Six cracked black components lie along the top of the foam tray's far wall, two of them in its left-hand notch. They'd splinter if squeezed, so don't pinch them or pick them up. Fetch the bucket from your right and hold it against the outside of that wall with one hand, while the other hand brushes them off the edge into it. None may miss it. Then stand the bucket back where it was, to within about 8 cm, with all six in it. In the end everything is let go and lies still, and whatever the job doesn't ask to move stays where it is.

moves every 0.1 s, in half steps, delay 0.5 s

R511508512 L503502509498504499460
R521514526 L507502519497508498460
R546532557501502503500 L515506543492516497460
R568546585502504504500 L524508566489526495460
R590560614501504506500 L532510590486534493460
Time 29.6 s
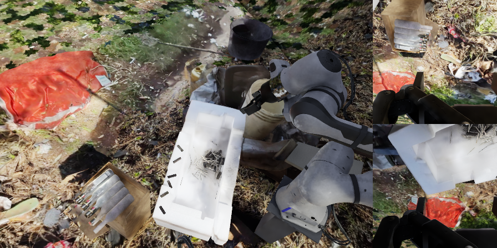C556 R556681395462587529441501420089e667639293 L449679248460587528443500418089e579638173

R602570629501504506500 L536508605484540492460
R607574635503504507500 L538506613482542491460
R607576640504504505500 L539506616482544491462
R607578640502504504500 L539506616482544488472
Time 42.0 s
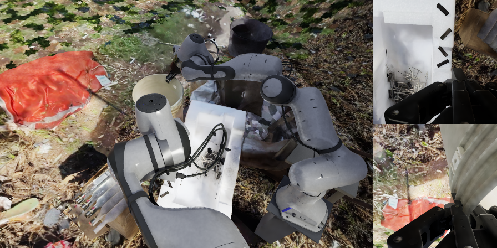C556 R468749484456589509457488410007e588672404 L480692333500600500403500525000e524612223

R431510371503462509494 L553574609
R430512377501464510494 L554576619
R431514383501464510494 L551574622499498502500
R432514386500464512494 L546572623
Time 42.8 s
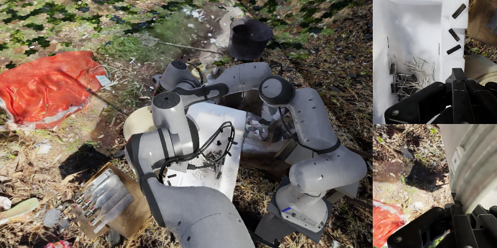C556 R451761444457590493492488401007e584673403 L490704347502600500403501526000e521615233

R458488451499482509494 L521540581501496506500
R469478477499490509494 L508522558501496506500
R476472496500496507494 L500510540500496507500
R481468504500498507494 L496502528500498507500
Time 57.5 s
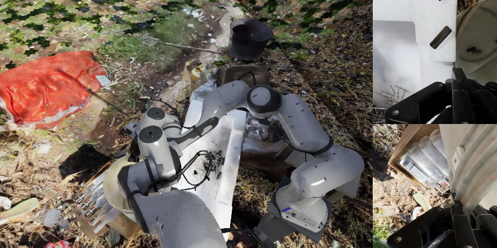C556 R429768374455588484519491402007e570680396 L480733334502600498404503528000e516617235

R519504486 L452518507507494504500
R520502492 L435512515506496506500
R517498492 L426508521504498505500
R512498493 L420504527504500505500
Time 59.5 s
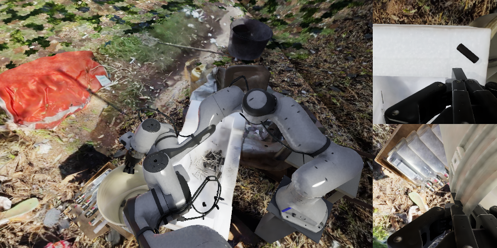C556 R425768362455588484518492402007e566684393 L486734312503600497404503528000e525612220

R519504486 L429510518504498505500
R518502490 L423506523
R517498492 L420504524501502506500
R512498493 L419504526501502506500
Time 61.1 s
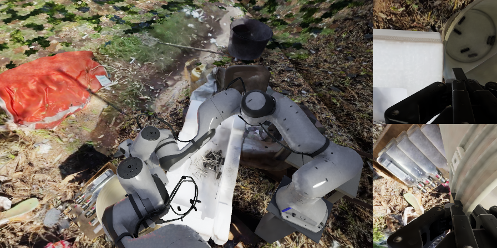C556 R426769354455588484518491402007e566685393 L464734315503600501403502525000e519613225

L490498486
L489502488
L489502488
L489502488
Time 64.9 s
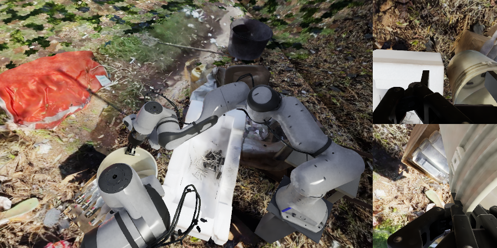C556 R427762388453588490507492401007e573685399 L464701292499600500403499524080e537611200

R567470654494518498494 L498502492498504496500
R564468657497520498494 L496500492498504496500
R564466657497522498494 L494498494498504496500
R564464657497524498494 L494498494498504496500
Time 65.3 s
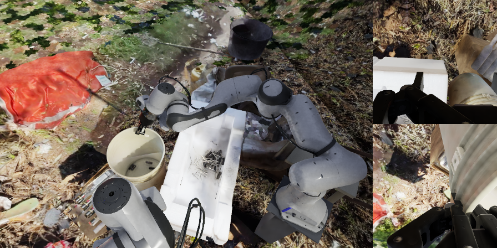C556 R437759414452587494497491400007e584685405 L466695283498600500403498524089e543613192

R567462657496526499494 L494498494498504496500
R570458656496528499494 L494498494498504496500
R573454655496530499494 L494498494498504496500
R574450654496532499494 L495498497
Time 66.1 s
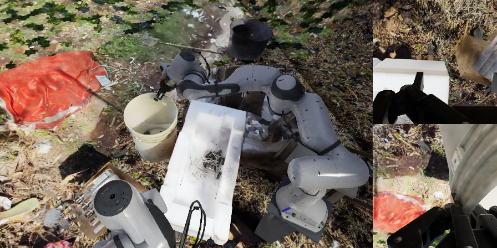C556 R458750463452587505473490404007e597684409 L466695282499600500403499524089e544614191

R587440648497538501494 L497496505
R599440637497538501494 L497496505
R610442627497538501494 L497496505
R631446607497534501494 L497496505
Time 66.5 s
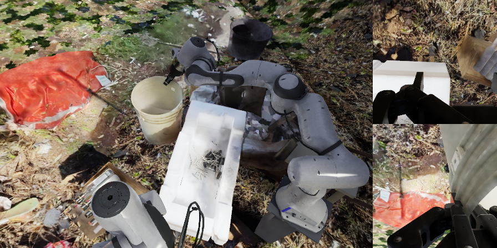C556 R471745487453587512457490410007e598684410 L466695281499600500403499525089e544614191

R646450591497532501494 L497496505
R665456563496528502494 L499498504
R678460538496524502494 L499500504
R683468505496520502494
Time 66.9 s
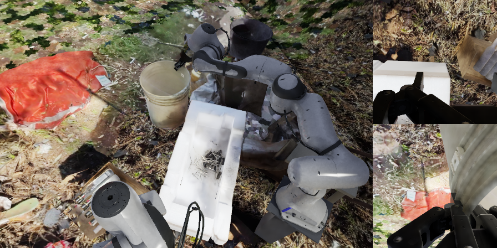C556 R485738509456587521442489419007e598683410 L466695281499600500403499525089e544613191

R683474479496514502494
R680484455496510502494
R677490439496508502494
R673496429498508503494
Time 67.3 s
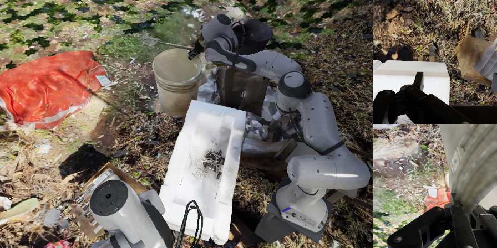C556 R510732526459587528429489430007e609681411 L465695281500600499403500526089e543613192

R673498427498506503494
R671498426497506505494
R671498428497506505494
R669496432498504506494
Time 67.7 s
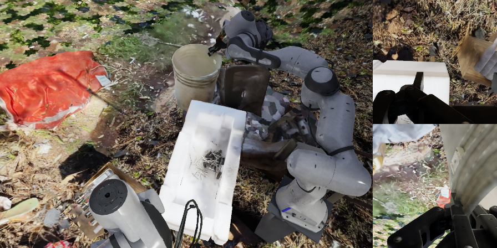C556 R535730527460587530426488434007e630676410 L465695282500600499403500526089e543613192

R668494433498504506494
R666494437500504507494
R665494438500504507494
R664496440500504507494
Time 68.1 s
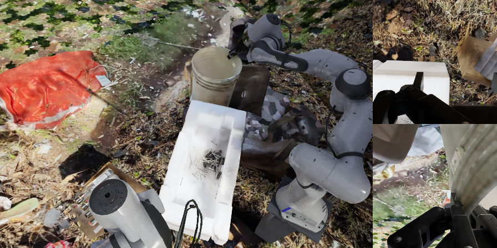C556 R562730520460587530424488436007e654672401 L465695282500600499403500526089e543613192

R661496441499504509494
R657496443499502509494
R653496442498502511494e563504405
R632504448496502509494e552512417
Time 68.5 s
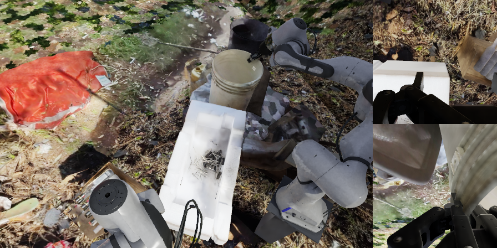C556 R590730513461586531423487438007e672670388 L465695282500600499403500526089e543613192

R612510454497500512494
R580530462497500512494
R553546470497500515494
R523576479498498521494
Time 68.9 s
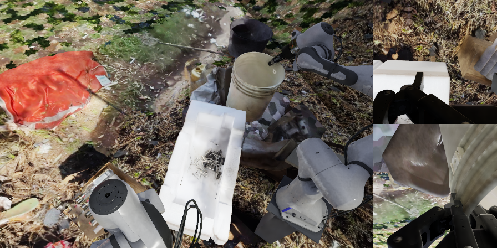C556 R618730507462586533421488440007e684670374 L465695282500600499403500526089e543613192

R507602486497498522494
R493620493499498523494
R488628500502500523494
R487622506504502519494
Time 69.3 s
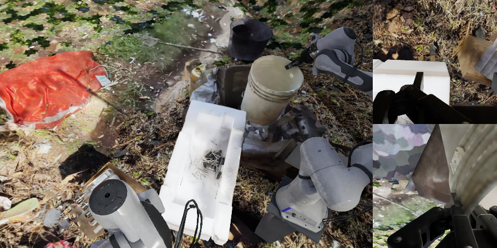C556 R640732501462586534420488441007e691672363 L465695282500600499403500526089e543613192

R486616510505502515494e502562516
R485604512504502512494e496546521
R487594513502502508494
R488576511500502507494
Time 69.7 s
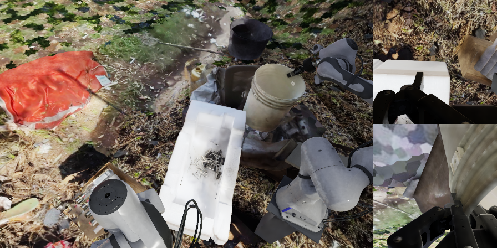C556 R643745498458585531422483440007e693678361 L465695282500600499403500526089e543613192

R490560512500504507494
R491548511501504506494
R492542509501504506494e493508517
R493540507501504506494e492502516
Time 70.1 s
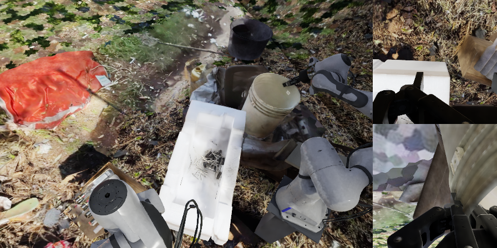C556 R642765498454582532423480440007e694686362 L465695282500600499403500526089e543613192

R491538506501502506494
R493528503498502506494
R493516503498502506494
R493514500
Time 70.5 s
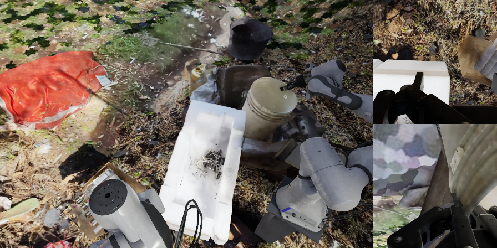C556 R642771498453582532423480440007e693689365 L465695282500600499403500526089e543613192

R492512502
R493512500
R493512500
R493512500
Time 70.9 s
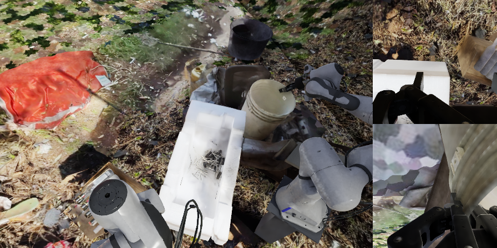C556 R642775499453582533423480440007e692690366 L465695282500600499403500526089e543613192

R493512500
R493512500
R493512500
R491508499
R491506499
R492506497
R492506497
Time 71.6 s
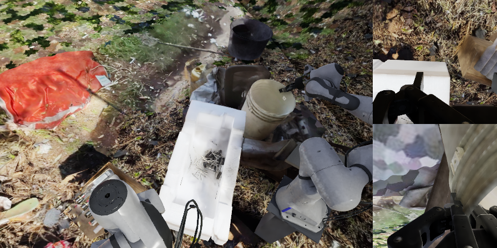C556 R642775499452582533423479440007e692690366 L466695282500600499403500526089e543613192

R492506497
R492506497
R492506497
R495506497
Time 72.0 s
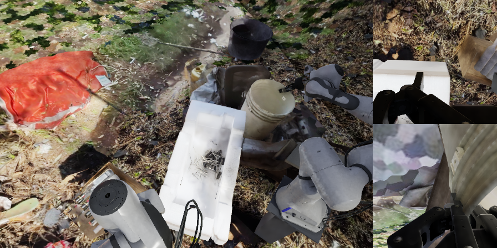C556 R642776499452581533423478440007e692690367 L466695282500600499403500526089e543613192

R495506497
R495506497
R495506497
R495506497
R495504497500500500540
R495504497500500500540
R495504497498500499540
R508506496501500496540e498484503
R520494494501500496540
R532482492500500493540
R538452489499498490540
R544422488500498488537
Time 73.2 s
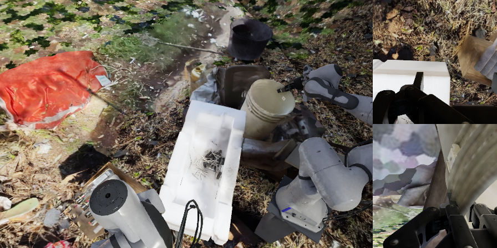C556 R639776500450580533423476441022e692690367 L466695282500600499403500526089e543613192

R546390485500496488529
R550372475498496489520
R551376469496496488512
R551386466495496489500
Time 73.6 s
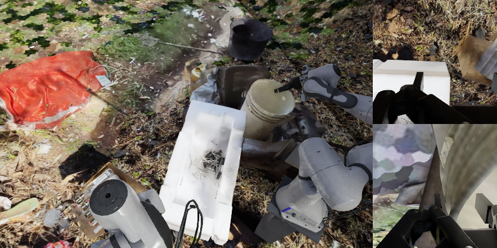C556 R637775500448579534423474442056e691689368 L466695282500600499403500526089e543613192

R544416466495498489500
R538440468495498489500
R534470470495498489500
R530490472494498491500
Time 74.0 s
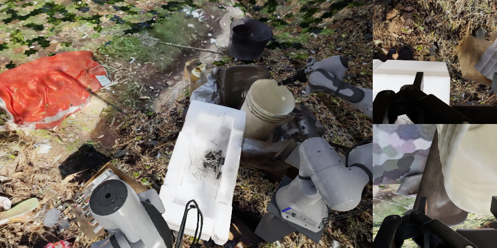C556 R639759503448578536423476441087e692683366 L466695282500600499403500526089e543613192

R529500474494498491500
R529504474496498492500
R530502476496498492500
R530502476496498492500
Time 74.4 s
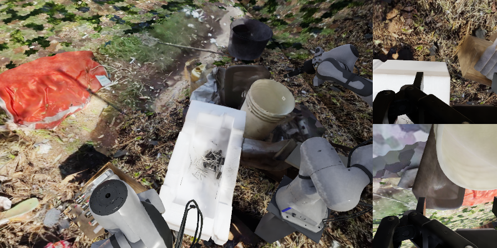C556 R642745502449578535423476441089e692675363 L466695282500600499403500526089e543613192

R530502476497498491500
R531502478497500491500
R531502478497500491500
R531502478497500491500
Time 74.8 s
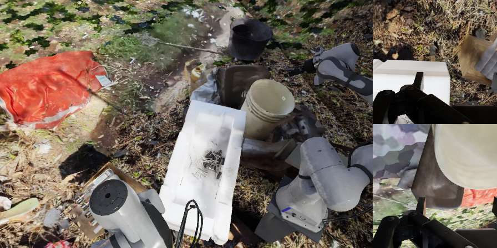C556 R642744501449579535423476441089e692674363 L466695282500600499403500526089e543613192

R531502478497498491500
R533502479497498491500
R530500479498498492500
R525500483498498492500
R523500484498498492500
R520500484498498492500
R522500485498498492500
R522500485498498492500
R522500485498498492500
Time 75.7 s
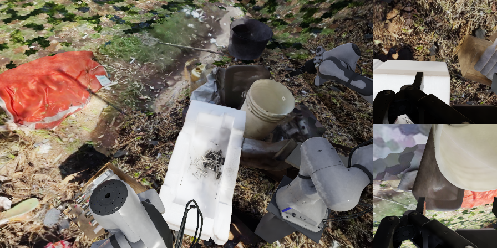C556 R643745501449579534423476441089e692674362 L466695282500600499403500526089e543613192

R522500485498498492500
R522500485498498492500
R520500487500498493500
R515500491
R508500496
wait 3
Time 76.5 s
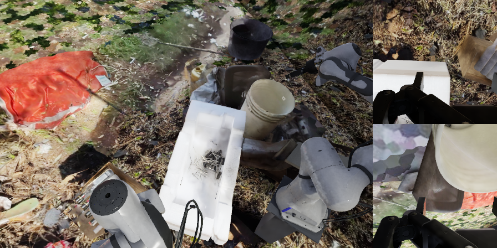C556 R644744499450580533423477441089e692674361 L466695282500600499403500526089e543613192

hold
hold
hold
hold
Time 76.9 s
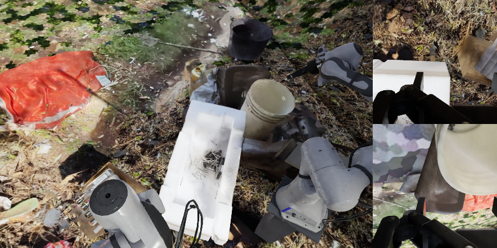C556 R646744498451581533423478441089e693673360 L466695282500600499403500526089e543613192

hold
hold
hold
hold
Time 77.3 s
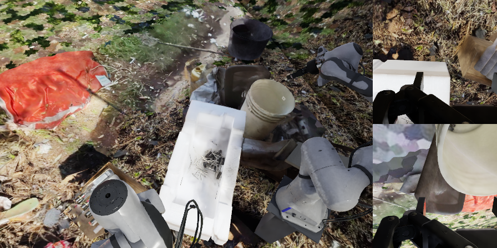C556 R646744498452581533423478440089e693673360 L466695282500600499403500526089e543613192

hold
hold
hold
hold
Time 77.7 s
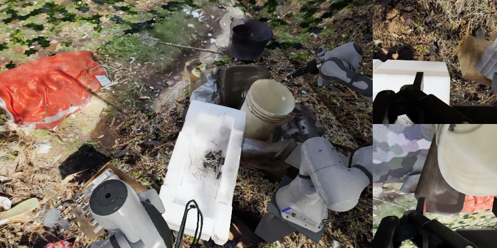C556 R646744498452581533423478440089e693673360 L466695282500600499403500526089e543613192

done
